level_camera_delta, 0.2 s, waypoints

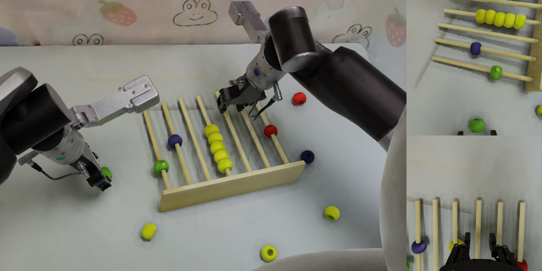R 193 806 523, -15 98 15, 96 10 27, 30. L -52 805 368, 29 94 19, 54 1 -84, 43. Camera 860, 14 86 48, 99 -16 0

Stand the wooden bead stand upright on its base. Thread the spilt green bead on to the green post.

R497501502497500499499 L501501501499503501499
